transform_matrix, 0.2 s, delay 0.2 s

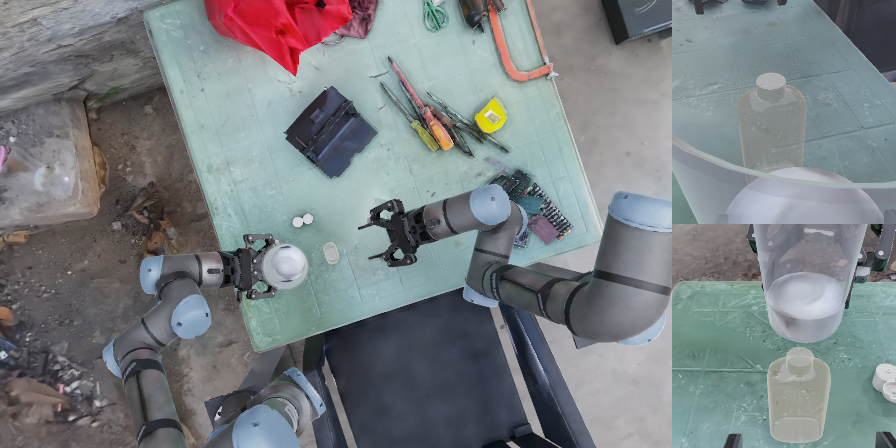R 315 29 122, 0 82 -58, 100 -1 0, 64. L 325 210 80, -24 -80 -54, -96 28 1, 74. Camera 382 38 1694, -1 3 -100, -32 -95 -2
right matrix: 0.005 1.000 0.004 0.315 0.577 -0.006 0.816 0.029 0.816 -0.002 -0.578 0.122; gripper: 0.064
left matrix: -0.146 -0.960 -0.237 0.325 -0.524 0.278 -0.805 0.210 0.839 0.007 -0.544 0.080; gripper: 0.074

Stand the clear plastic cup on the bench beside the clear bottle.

right matrix: 0.004 1.000 0.004 0.315 0.577 -0.006 0.817 0.028 0.817 -0.001 -0.577 0.121
left matrix: -0.182 -0.939 -0.291 0.293 -0.497 0.344 -0.797 0.199 0.849 0.000 -0.529 0.081; gripper: 0.034
